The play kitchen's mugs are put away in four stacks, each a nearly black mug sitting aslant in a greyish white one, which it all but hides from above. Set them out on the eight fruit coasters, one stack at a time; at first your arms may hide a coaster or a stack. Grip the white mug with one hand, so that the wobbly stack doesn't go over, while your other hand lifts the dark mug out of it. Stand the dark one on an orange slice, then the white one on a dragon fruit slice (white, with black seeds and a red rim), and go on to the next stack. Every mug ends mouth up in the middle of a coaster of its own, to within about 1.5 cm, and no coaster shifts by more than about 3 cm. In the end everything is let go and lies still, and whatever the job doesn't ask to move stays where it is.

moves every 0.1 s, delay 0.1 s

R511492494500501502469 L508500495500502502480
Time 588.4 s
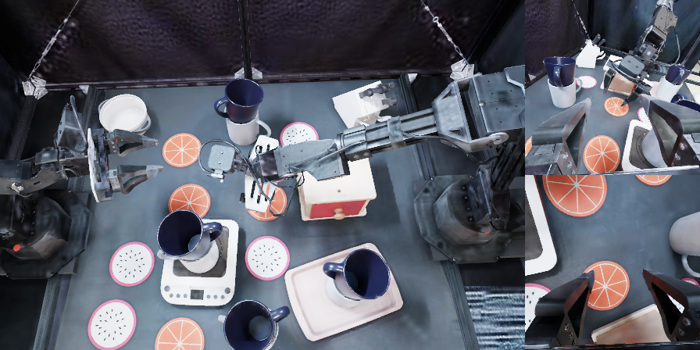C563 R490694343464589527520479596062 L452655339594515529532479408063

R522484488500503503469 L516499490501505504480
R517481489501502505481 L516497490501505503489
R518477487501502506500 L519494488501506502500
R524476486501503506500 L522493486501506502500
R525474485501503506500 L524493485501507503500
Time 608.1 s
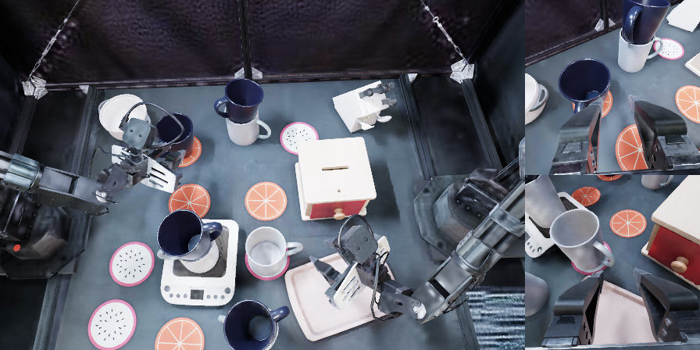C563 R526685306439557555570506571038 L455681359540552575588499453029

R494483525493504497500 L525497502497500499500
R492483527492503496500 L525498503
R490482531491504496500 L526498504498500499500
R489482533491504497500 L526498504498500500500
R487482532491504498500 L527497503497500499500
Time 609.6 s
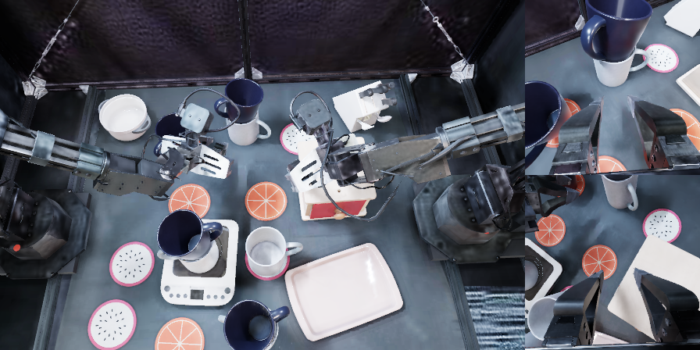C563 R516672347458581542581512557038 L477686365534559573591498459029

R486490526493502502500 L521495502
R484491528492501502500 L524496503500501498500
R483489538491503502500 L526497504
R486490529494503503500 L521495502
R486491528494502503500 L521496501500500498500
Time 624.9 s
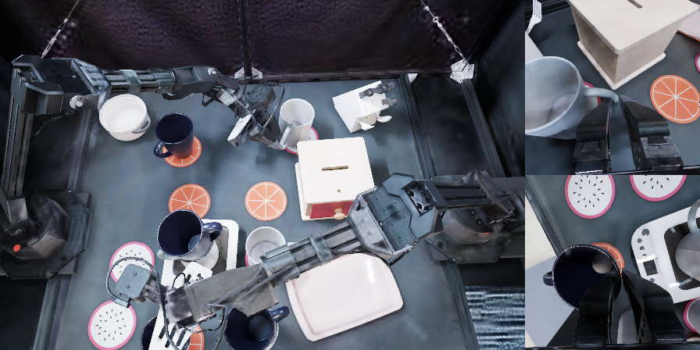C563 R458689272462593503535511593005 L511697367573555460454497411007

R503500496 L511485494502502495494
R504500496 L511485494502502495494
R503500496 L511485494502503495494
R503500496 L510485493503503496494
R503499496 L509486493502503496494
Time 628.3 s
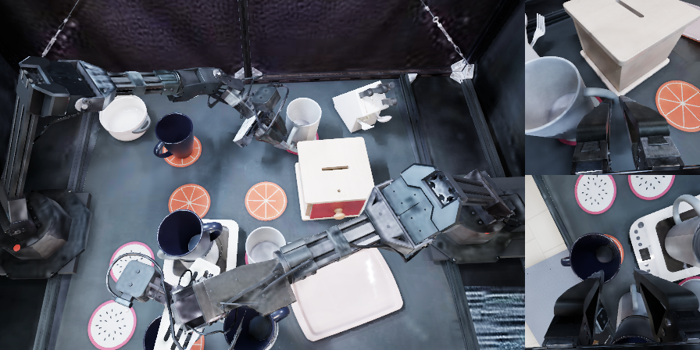C563 R463675271462592503535511593037 L515696367575553460452501412011

R509474506502500500500 L498505498499500501517
R508476508 L497505499
R507481510 L491503504
R506485512502499499500 L486501506
R505489516503500499500 L480496511
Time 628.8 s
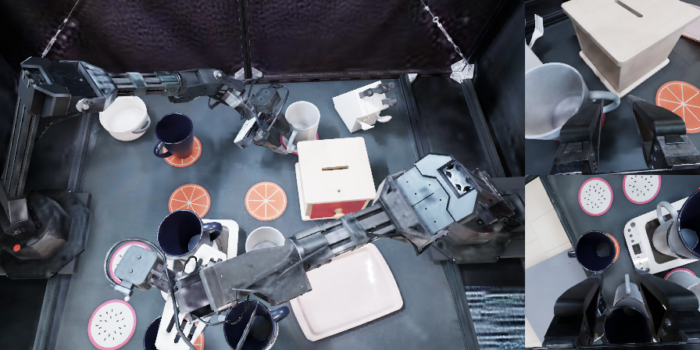C563 R466664273461592503534511593037 L515696366575552459452501412028

R504492518503500499500 L475490517
R503494522503501499500 L473483519
R503496523503501499500 L473481518
R503497523503501499500 L470482508500500500500
R502499523503501499500 L467483498500501501500
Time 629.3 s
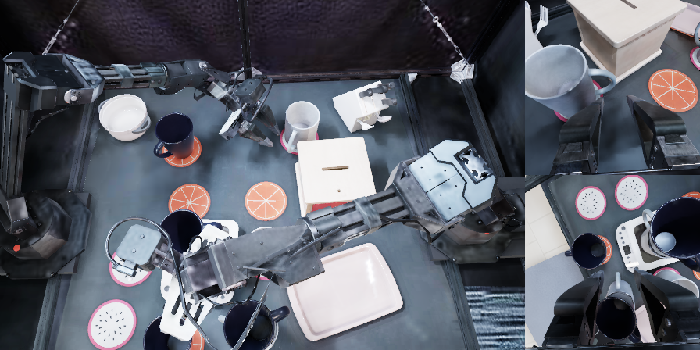C563 R469656280459591506534509594037 L505693370574553459452499412028

R502501522503501499500 L464485486499503502500
R501502522503501499500 L463487480498504502500
R500504518503501499500 L471490484498502501500
R500506517503500498500 L471491483498502501500
R500507518503500498500 L468493479497502502500
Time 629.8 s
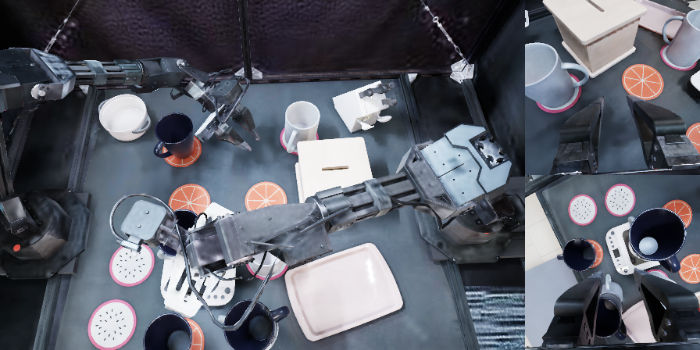C563 R469652286458590508534508594037 L494689363571553454448496415028

R500508518 L468492478497503502500
R500508519 L468493476497503502500
R500508519502501499500 L467494474497503502500
R500509519 L466496472496503503500
R499509519 L466495471496503503500
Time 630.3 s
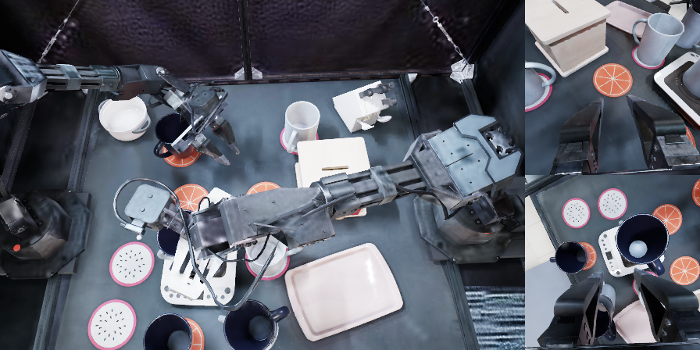C563 R470651292457590509534507594037 L481686351567552448443491418028

R499510519502500498500 L466496470496504503500
R499510518502500499500 L466497469496504503500
R499511513 L476499479497502502500
R500512514 L475500478497502502500
R500512515502500498500 L472500474496503503500
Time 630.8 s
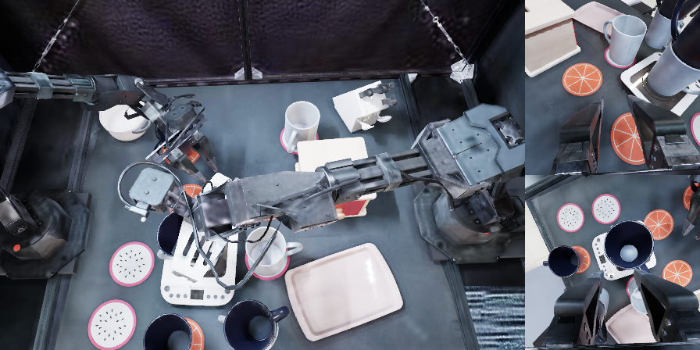C563 R470650297456589510534506594037 L471684340564552443440487421028

R500511518502501498500 L468499468496504503500
R499512515502501498500 L477501477497503502500
R499513515502501498500 L476502475496503502500
R499513515502500498500 L472502471496504503500
R499512517 L468501466495505503500
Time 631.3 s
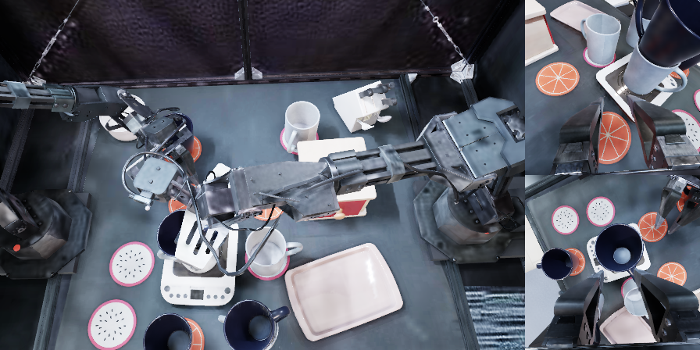C563 R471651301455589511534505594037 L462683331561550439438483424028

R499513519502501498500 L467501465495505503500
R499513518 L469502466495505503500
R499514516 L472502470496504503500
R500513512 L478503477496503503500
R500513511 L481503480496503503500
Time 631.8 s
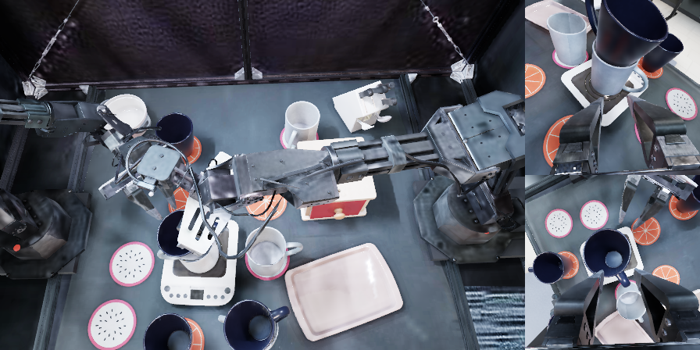C563 R471651307454588513534505594037 L451681317556548433434478429028

R499513509501500498500 L482504482496503503500
R499513509 L483504483497502503500
R499512509 L485504486497502503500
R499513508501500497500 L487504487497502503500
R499513507501500497500 L488505488497502503500
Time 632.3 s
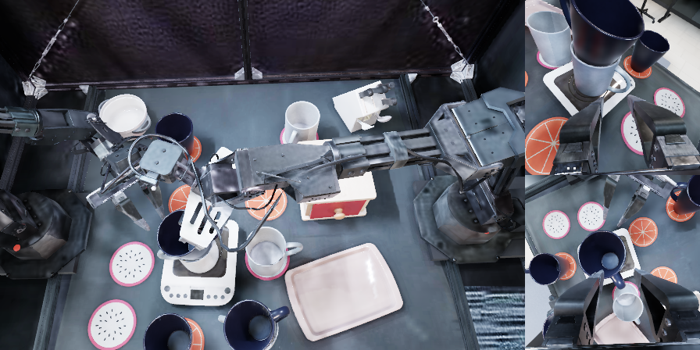C563 R471651309454588513534504594037 L447681313555547431432476430028

R499513508 L488505489497502503500
R499513507 L488505489497501503500
R500513507 L489504489497501503500
R499513506 L491504492498501503500
R499513505 L493504494498501503500
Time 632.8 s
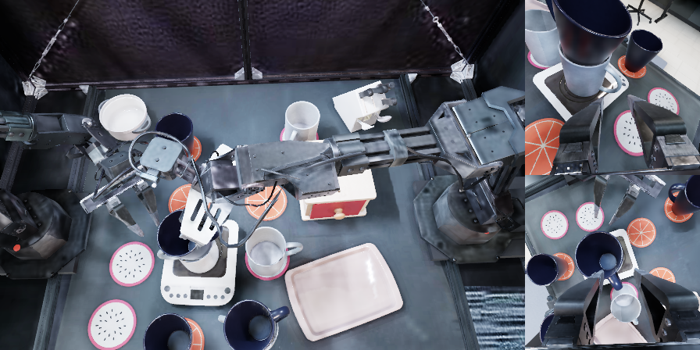C563 R471651310454588513534504594037 L444681310554547430431476431028

R499513505 L494505495497501503500
R499513505 L494505495497501503500
R499512504 L494505495497501503500
R499511502 L494506496498500503500
R499509500 L495505497498500503500
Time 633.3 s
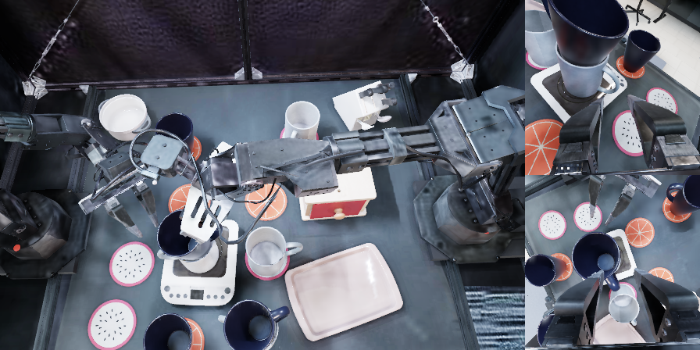C563 R471652311454588513534504594037 L444681309553546429431475432028

R499508500 L497503498
R499505500 L499502499
R499503500
hold
hold
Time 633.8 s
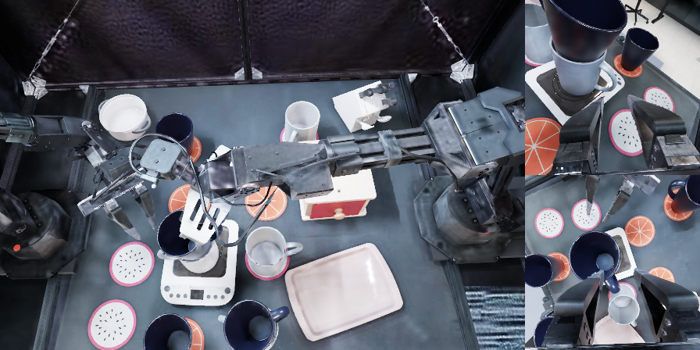C563 R470654311456589513534503594037 L443682309552547428432473432028

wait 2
R495510502501501501500 L505506491
R490521505 L510512482500499501500
R489524505 L510514479
R491522505 L510512483
R492517504 L509510488
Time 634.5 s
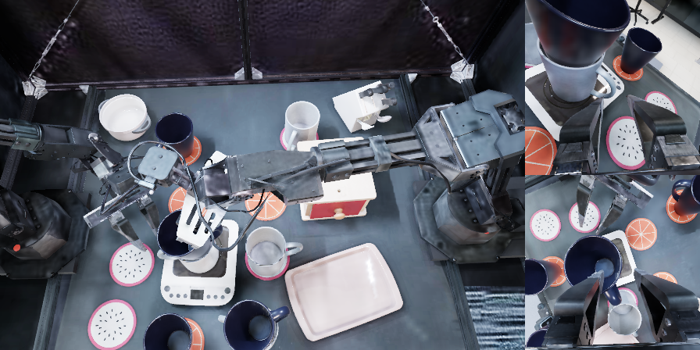C563 R467661313455588514534502594037 L446686302552547428433471432028

R493516503 L509509489
R494513503 L508507490
R495511503 L507506491
R497507502500501500491 L504503494501500499492
R498503501500501500491 L502502498501500499492
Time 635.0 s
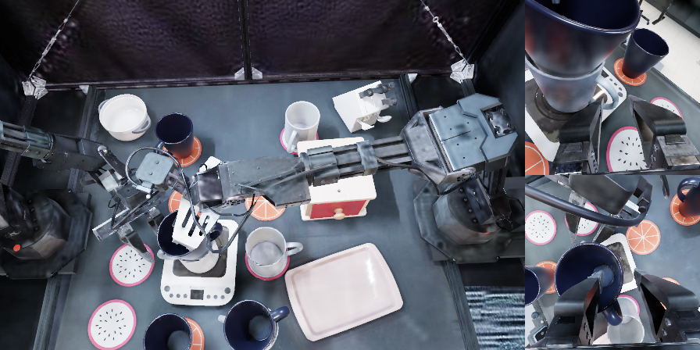C563 R465667313455588514534502594036 L449689298552547428433470432027

R500500500500501500494 L501501500501500499495
hold
hold
hold
R500499500500501500471 L500500500501501499479
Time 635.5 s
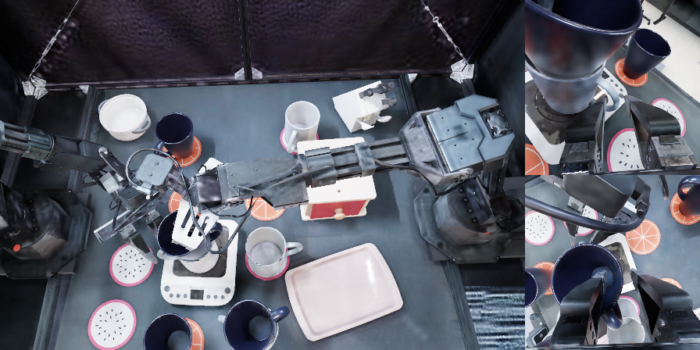C563 R465668314456588515535502594029 L450689298552547429433471432021

R500499500500500500471 L500500500500500500479
R499498499500500501484 L500500500500500500491
R500499498499500500495 L499500500500500500494
R500500497500499500495 L499500500500500500494
R500500498500500500495 L499500500500500501494
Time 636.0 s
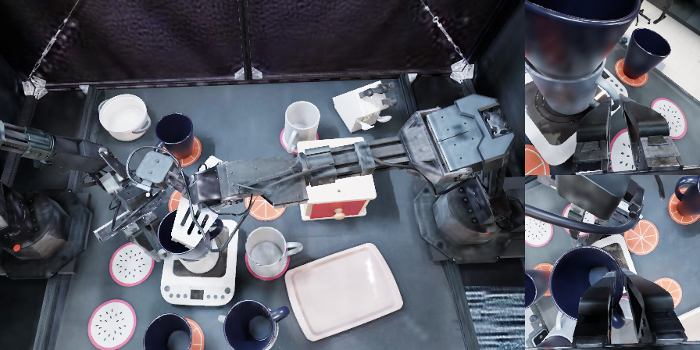C563 R464667315456588515536501593005 L450689298553547429433472432006

R499498498
R499497498
R499490498
R498483498
R497474497
R496470498
R496472498
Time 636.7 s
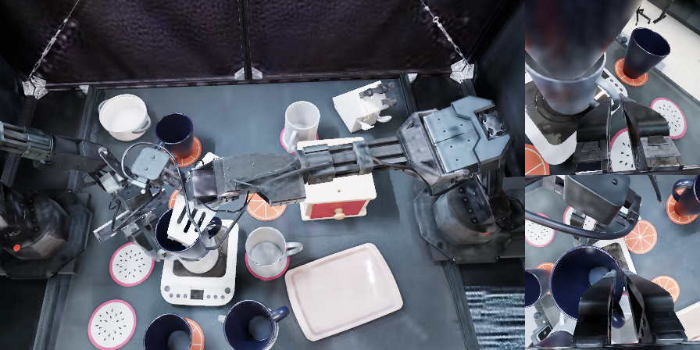C563 R464662314457589516536501593005 L449689298552547429433472432006

R497476498
R497479498
R498482498
R498484498
R498485498
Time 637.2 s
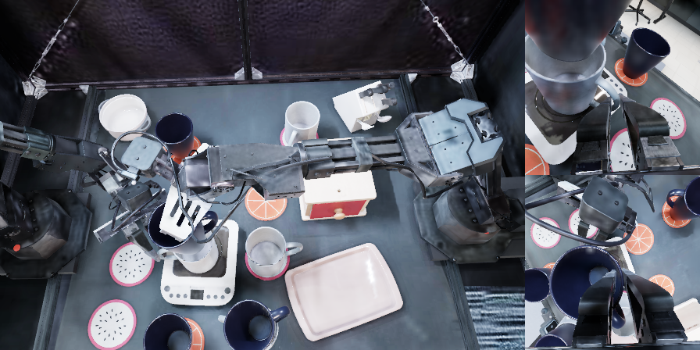C563 R463656314457589516536501593005 L449689298552547429433472432006

R498485498
R498485498
R498488498
R498490499
R499492498
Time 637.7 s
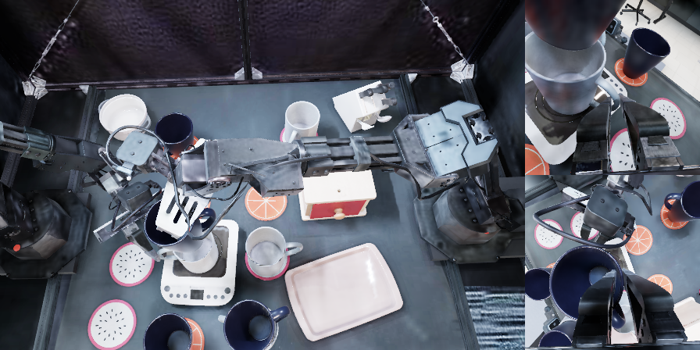C563 R463653314457589516536501593005 L449689298552547429433472432006

R499493499
R499494499
R499493499
R499495499
R500495499
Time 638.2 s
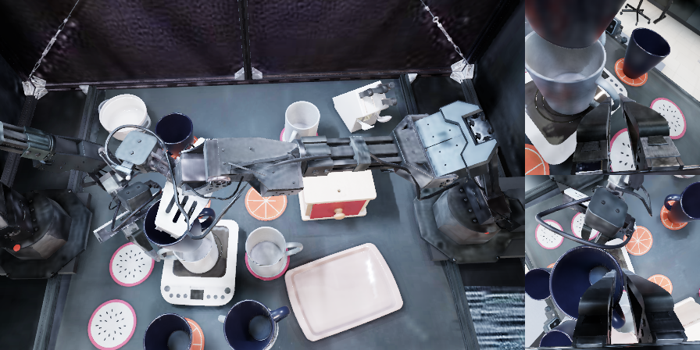C563 R463652314457589515536501593005 L449689298552547429433472432006

R500496500
R500496500
R500496500
R500497500
R500497501
R500497500
R500498501
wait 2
R507494511500499501495
R513489522500498501495
R516486535501499502495 L500494500
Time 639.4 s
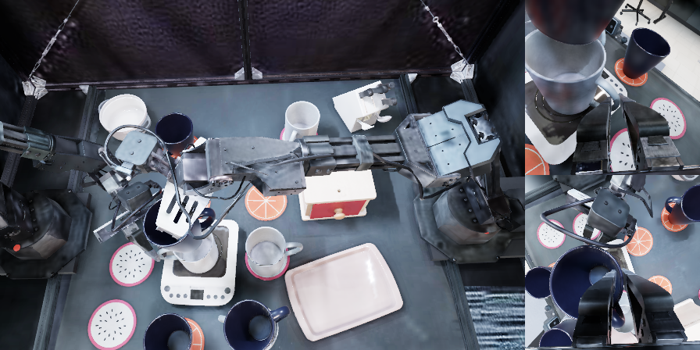C563 R463651314455588515534501594005 L449689298552547429433472432006

R516489545501500502495 L501488500
R511494535 L501489500
R508499533500501501495 L502479500
R506502534500500502495 L503469500501501497494
R501509535500500503495 L497467496501507495494
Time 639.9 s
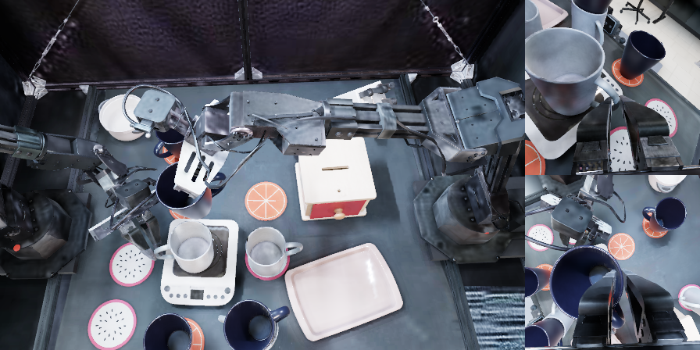C563 R468646328452586515532501595005 L448685298551549429435468431006

R498514538500502504495 L489472492501513494494
R494522532499503503495 L479480488500519495494
R491526526499502503495 L474485486500521496494
R488531520499502503495 L469490485500522496494
R487539519 L467494484500522496494
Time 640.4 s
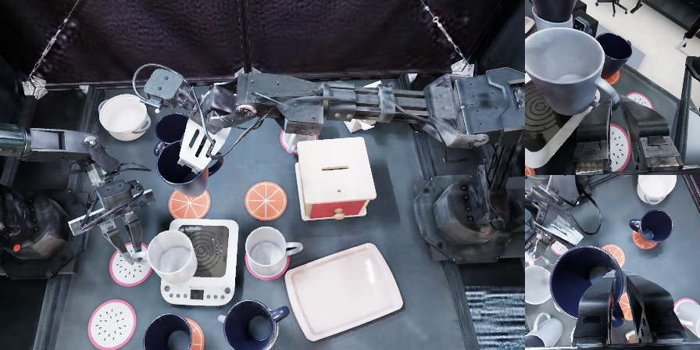C563 R465650340445582516533503594005 L439678293535548420421469447006

R491535514498502499496 L478495489500516496494
R491539512 L476498488499515496494
R490543511498502499495 L470501485499517496494
R492540510 L474501486499515497494
R493542510 L472504486498516498494
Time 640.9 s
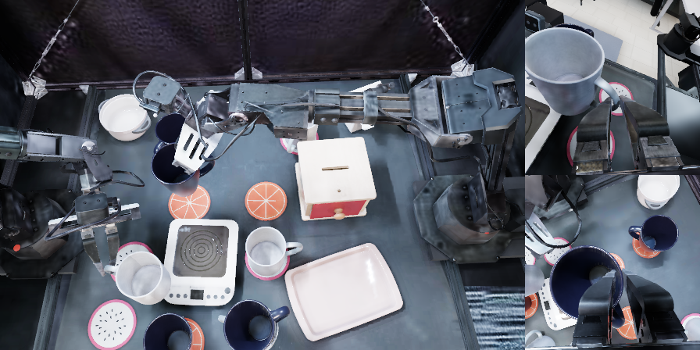C563 R459660344442580516533505594005 L427678287514549414410471468006

R492545510499502498496 L468506485498518497494
R494540509499502498495 L474505488498515498494
R496543508498502498495 L473507488498516499494
R496543508498502498496 L473509488498517499494
R498540508498502498496 L477507489497515499494
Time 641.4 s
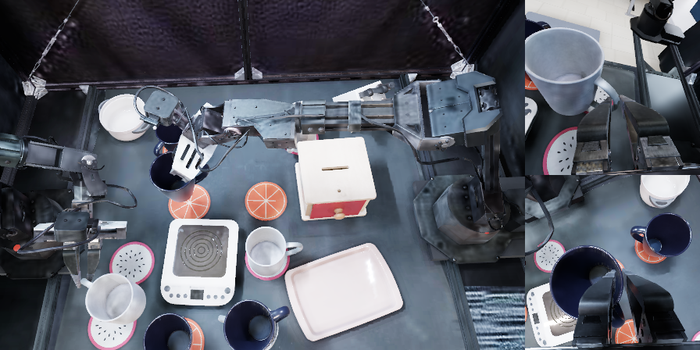C563 R455672346441579516533506594005 L414682282492549413404472492006

R501537507499502498496 L481508491497512499494
R502535505499502498495 L485508493497510499494
R503536505499502497496 L486508494498509499494
R503533505498502497495 L488508495498508499494
R504526504498502497495 L493504496498505500494
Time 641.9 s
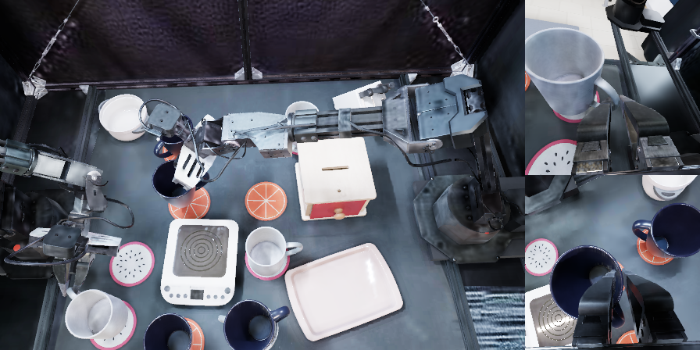C563 R454681346441579516533506594005 L407686279479549415404472507006

R504523504498502497496 L496505497498502500494
R504522505499502497495 L498506497
R505524505499502497495 L499507498
R505524505499502497496 L499507498
R505524504499502497495 L499507497
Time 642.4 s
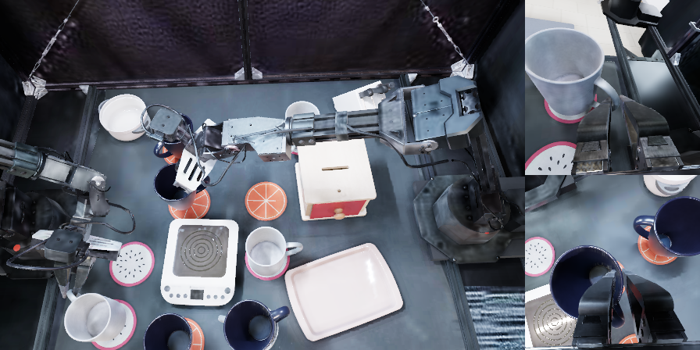C563 R454684347441579516534506594005 L407689279478549416405472509006

R505523504499501497496 L499506497
R505520504498501497495 L499504497
R505518504499501497496 L499501497
R505516504499502497496 L499499498
R505516505499502497496 L499498497497501499494
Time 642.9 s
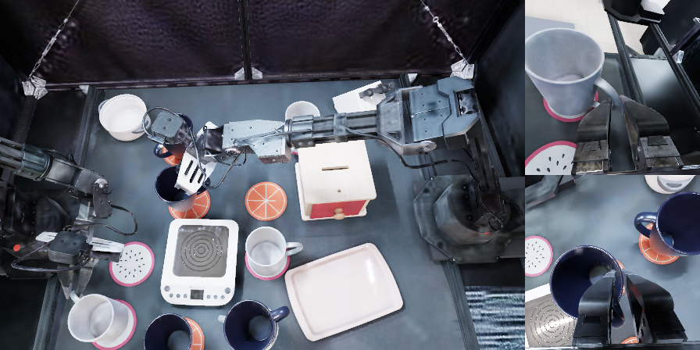C563 R454685347441579516534506594005 L407691279478549416405472508006

R505516504499502497496 L498498498497501499494
R505516504498502497496 L498498498
R504514504499501497496 L499499499
R502508503
R501503502
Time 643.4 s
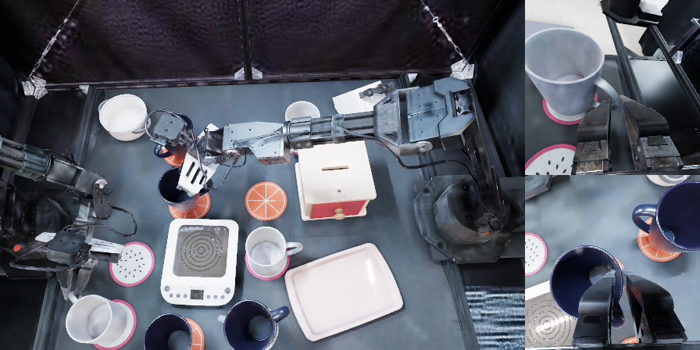C563 R455689347443580516535506594005 L407691279478547415404473510006

hold
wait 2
R501501500 L500504499
R503503501 L501508498
R503502502 L502510499
R502500502 L501510499
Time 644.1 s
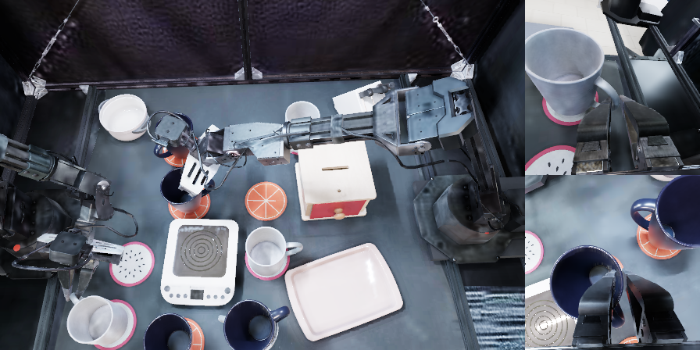C563 R456690348443581516535507593005 L407693278478546414404473510006

R501499501500500501534 L500508500
R501500502500500500534 L500507500
R502498501500500500525 L499505500
R503497501500500500507 L500504500
R507488499 L499503500
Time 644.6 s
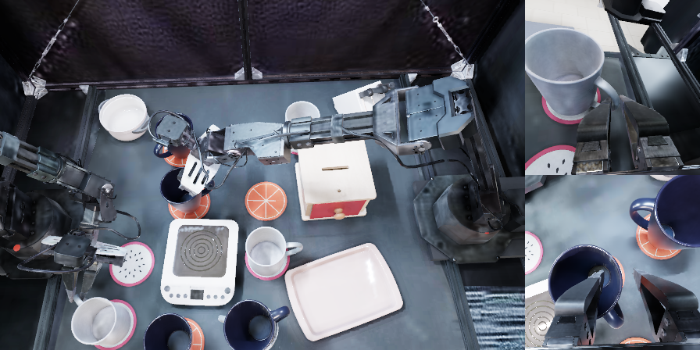C563 R456691348444581516535507593037 L407695278478546414404473510006

R510480498 L499502500
R513467496
R516460494
R513467495
R513470488500499500500 L499500501500500500525
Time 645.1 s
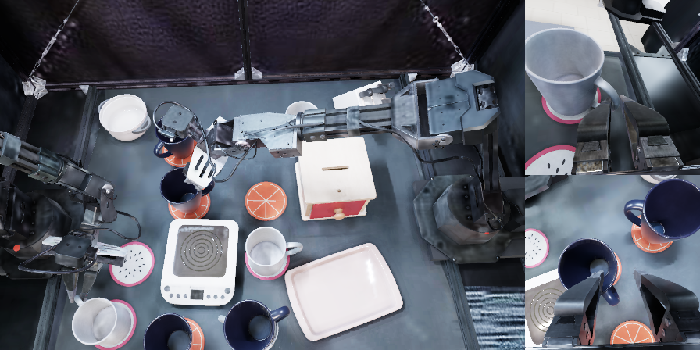C563 R461682348443581516536507593037 L407695278478547414404473510006

R515472483500498498500 L499500500500500500525
R517473474500497497500 L500500501501500500518
R517475467499497496500 L500500502
R517480463499496495500 L502498508
R517483462499496494500 L504497513
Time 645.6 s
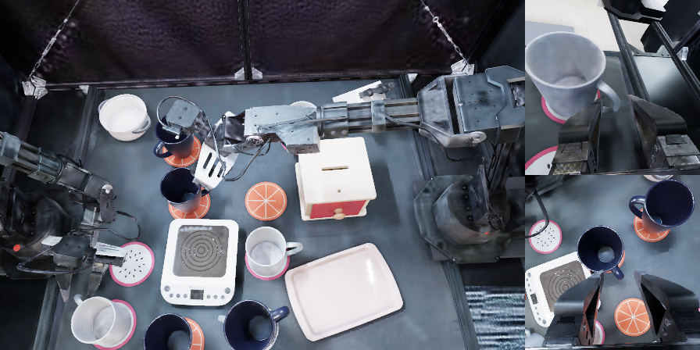C563 R468671339447584514534506594037 L407695279477547415404473511029

R518486461499496494500 L507494520
R517487459499496494500 L511491525
R517488458499496494500 L512490528
R517490457499496493500 L512490528
R516489457498496494500 L521492522501496499500
